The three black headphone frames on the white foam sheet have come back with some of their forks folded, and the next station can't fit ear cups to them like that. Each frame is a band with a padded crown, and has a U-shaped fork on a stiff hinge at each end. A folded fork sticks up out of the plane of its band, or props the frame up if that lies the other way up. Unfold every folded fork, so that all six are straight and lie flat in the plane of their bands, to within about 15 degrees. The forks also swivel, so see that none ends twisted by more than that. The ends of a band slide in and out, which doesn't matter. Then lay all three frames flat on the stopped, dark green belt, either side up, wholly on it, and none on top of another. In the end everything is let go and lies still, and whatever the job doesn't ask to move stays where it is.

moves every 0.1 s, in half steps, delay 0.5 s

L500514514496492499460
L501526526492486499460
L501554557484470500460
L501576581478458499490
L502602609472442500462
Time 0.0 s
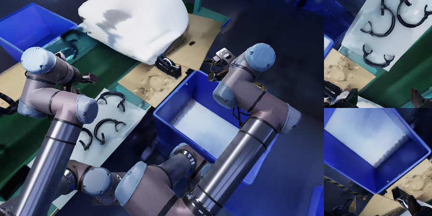C558 R565655383499587549400501497088 L411657380499588548400502495088

L501620627466432500476
L502634639462426499490
L501642645460422499493
L501650645460422499500
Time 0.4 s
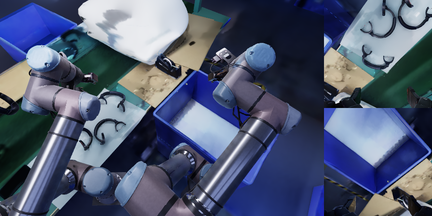C558 R565655383499587549400501497088 L411660382498589546400502491078

L501656643460422501500
L500664637462426501500
L503670631464428499500
L501674627464430499500
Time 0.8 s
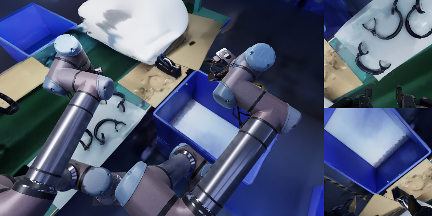C558 R565655383499587549400501497088 L411674398487595530407499463042

L502676625466432500500
L502676623466432500500
L502676623466434500500
L503662611468438500500
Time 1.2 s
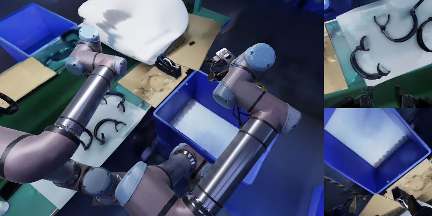C558 R565655383499587549400501497088 L412692415481598508423491436040

L503648603470444500500
L501618581476456499500
L500592563482466500500
L501562540488478500500
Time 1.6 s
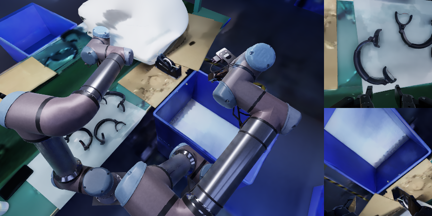C558 R565655383499587549400501497088 L412710428482598491442482421040

L499538524494486499500
L500520514496492499500
L499510506
L499504504
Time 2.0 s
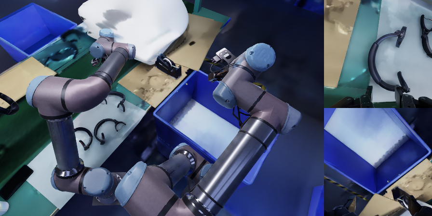C558 R565655383499587549400501497088 L412729442486596474463471412040

hold
hold
hold
hold
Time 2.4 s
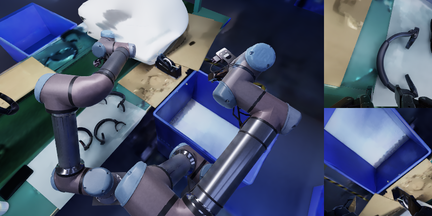C558 R565655383499587549400501497088 L413736446489594468471467410040

hold
hold
L513512496494502501500
L523524491489502505500
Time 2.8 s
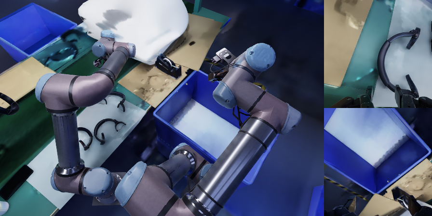C558 R565655383499587549400501497088 L412737447490594468472466410040

L545544482479502507500
L560562476470502510500
L555572469472502510500
L547576466475502509500
L529578463483502506500
L513578461489502505500
L503572462494502503500
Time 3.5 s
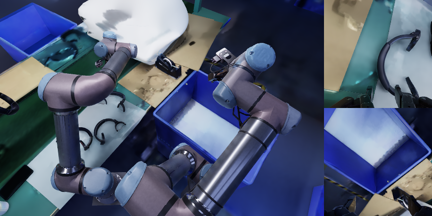C558 R565655383499587549400501497088 L414739446489593465472463411040

L497564465
L497542477498500502460
L498524486500500500460
L499512494500500500460
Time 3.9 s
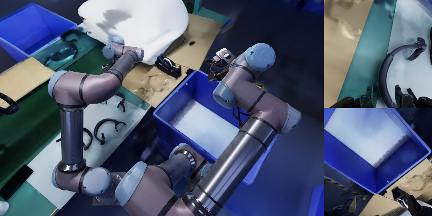C558 R565655383499587549400501497088 L421748442485588454473452417040

L501506496
L500502498500500500470
L500502498500500500481
L500500498500500500481
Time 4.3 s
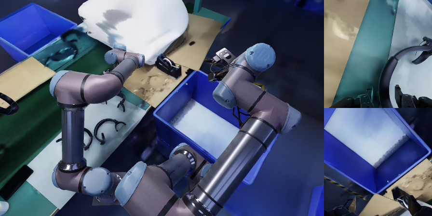C558 R565655383499587549400501497088 L420756438484587453473450418040

L500482498500500500481
L500462498
L500422498
L500386502
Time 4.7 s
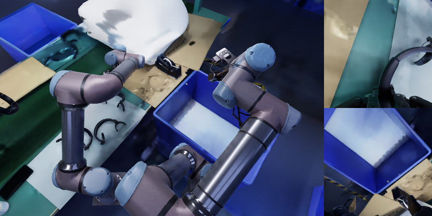C558 R565655383499587549400501497088 L420757438484587453473450418020

L477370505500502500490
L453364506500506500490
L404390508500510500490
L362416508500514500490
L327444510502516500490
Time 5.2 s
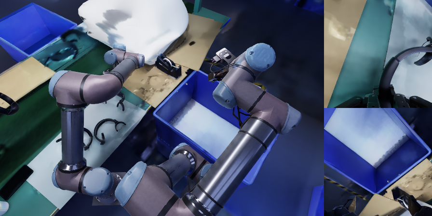C558 R565655383499587549400501497088 L420754437484587452473450418020

L307462511502518500490
L296478505502518500490
L290488499500520500490
L290504484500518500490
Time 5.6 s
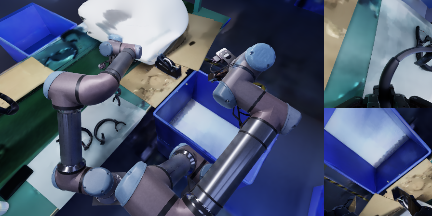C558 R565655383499587549400501497088 L415738438483586453471450419020

L290518472500518500490
L291526462500516500490
L292534452500516500490
L293536449500516500490
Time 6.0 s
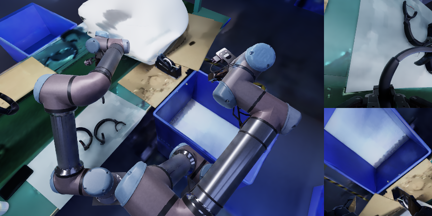C558 R565655383499587549400501497088 L393733439480587454465450420020

L293538447500514502490
L307552448500514502490
L323564452500512502490
L368586464500510500490
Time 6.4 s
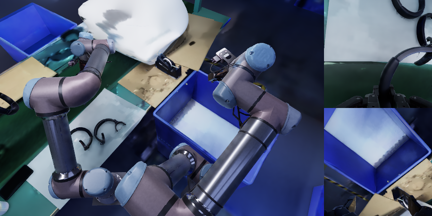C558 R565655383499587549400501497088 L371734437477587456460450423020

L411606474500506500490
L448600485
L473590490
L487562494
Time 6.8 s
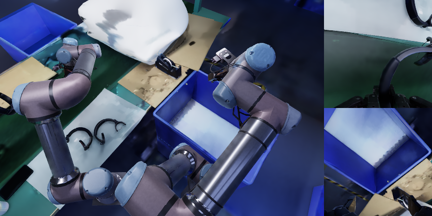C558 R565655383499587549400501497088 L344739431474587458455451426020

L492540497
L496522497
L498512500
L498506500
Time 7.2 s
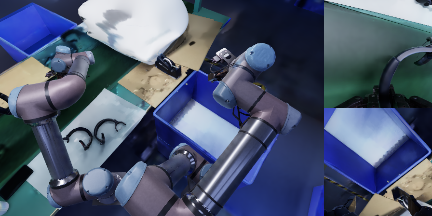C558 R565655383499587549400501497088 L331750427473587459453451427020

hold
hold
hold
hold
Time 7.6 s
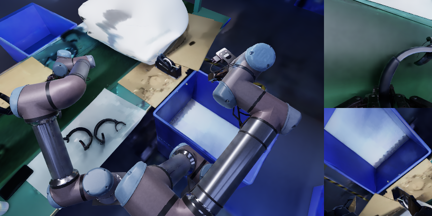C558 R565655383499587549400501497088 L330756427473587459453451427020

hold
hold
L508498513506498497490
L517498526513496494490
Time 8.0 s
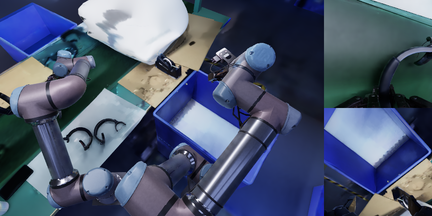C558 R565655383499587549400501497088 L330757427473587459453451427020

L527498540520494488490
L534498549526494485490
L535496553531496482490
L537496553535498478490
L534496549537498477490
L530496544540500475490
L525496538540500473490
L520496531540500473490
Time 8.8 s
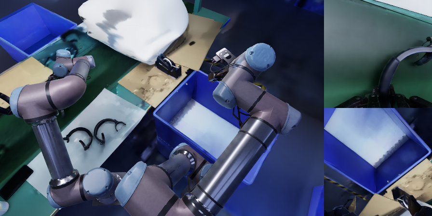C558 R565655383499587549400501497088 L332757431477590464452457423020

L517496524540500473490
L514494518540500473490
L510494513540500473490
L507494509542500473490
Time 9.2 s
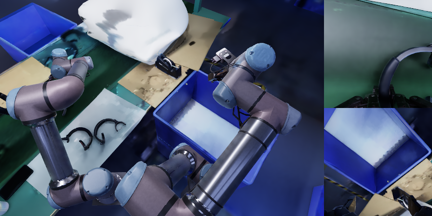C558 R565655383499587549400501497088 L336757436486597478450474418020

L505494507540500475490
L503494504535500476490
L502496502526500483490
L502496502518500488490
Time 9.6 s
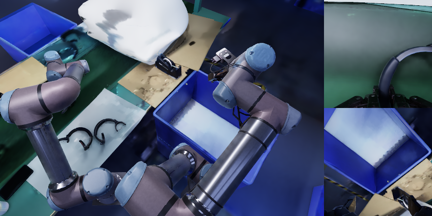C558 R565655383499587549400501497088 L338757440497600494448494415020

L502498500509500493490
L502498500504500497490
hold
hold
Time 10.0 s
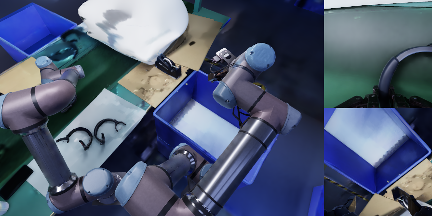C558 R565655383499587549400501497088 L339757440508599510449513415020

hold
hold
L502496500506500499490
L502496500512498500490
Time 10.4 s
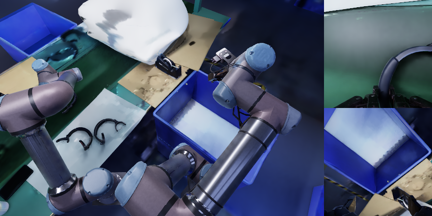C558 R565655383499587549400501497088 L339757441511598516449519416020

L502496500512498500490
L502498500510500499490
L502498500506500501490
hold
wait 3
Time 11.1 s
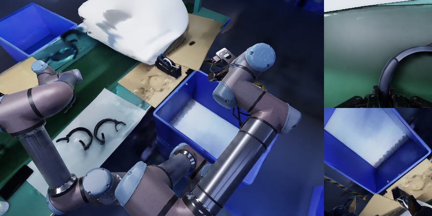C558 R565655383499587549400501497088 L339757441511598519449522417020

hold
L502496500500500500520
L502492498500500500520
L502492498500500500520
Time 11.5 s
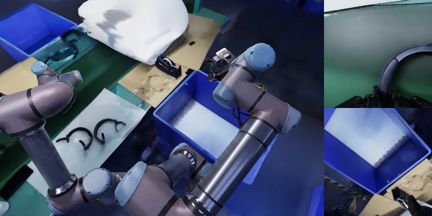C558 R565655383499587549400501497088 L339757441511597521450523417020

L502494498500500500520
L502494500500500500519
L502496500
hold
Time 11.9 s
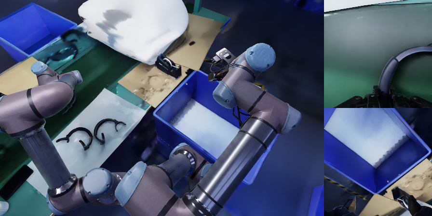C558 R565655383499587549400501497088 L339757441511597521449523417020

hold
hold
hold
hold
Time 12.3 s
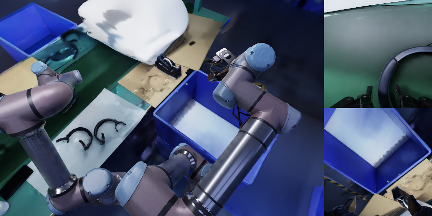C558 R565655383499587549400501497088 L339756440511597521449523417040

hold
R489508505502488498462 L502484502
R477514507504478499462 L503468504
R454530514509454495462 L511432511
R433542521513434494490 L514400518
R410556528517412492475 L533380512500508500500
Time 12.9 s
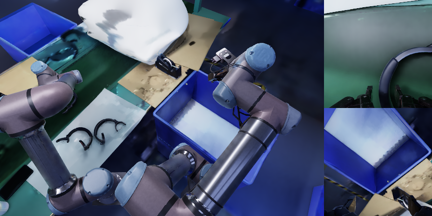C558 R565655383499587549400501497088 L339756440511597521449523417040

R393568534519394490491 L548368506498516502500
R380576537522382489500 L581384480495536505500
R374582538524376489500 L609406456491554509500
R370584537524372489500 L634430431489570511500
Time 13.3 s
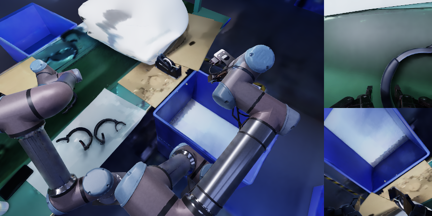C558 R563657383496586550401502488067 L340752441511597521449523417040

R368586537526370489500 L651452413484582512500
R362588534526370489500 L658464400484588514500
R359592532526372489500 L661472394484592514500
R349596529524374489500 L653486381484594514500
